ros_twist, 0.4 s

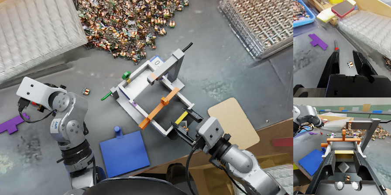R 228 -79 134, 65 72 -26, 74 -67 -1, 40. L 303 301 88, 37 73 -57, 92 -37 12, 31. Camera 107 3 718, 28 0 -96, 2 -100 0

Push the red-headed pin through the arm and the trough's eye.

right_twist: {linear: {x: 0.023, y: -0.001, z: -0.001}, angular: {x: 0.02, y: 0.00, z: -0.10}}
right_gripper: {position: 0.000}
left_twist: {linear: {x: -0.030, y: 0.016, z: -0.054}, angular: {x: -0.12, y: 0.24, z: 0.34}}
left_gripper: {position: 0.032}
